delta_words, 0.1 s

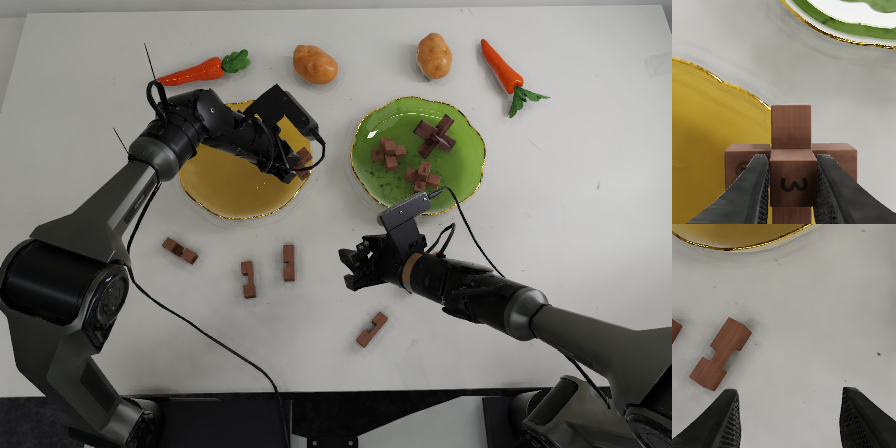R 33 742 250, -58 68 46, 78 29 56, 42. L -78 718 402, 45 86 23, 59 -10 -80, 17. Camera 850, 0 93 37, 100 0 0

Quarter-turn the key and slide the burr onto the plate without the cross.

R left 2 down 21 near 23 tipaway 7 ccw 13 tipright 17 open 1 L left 31 down 6 away 45 tipnear 3 ccw 11 tipleft 7 close 16
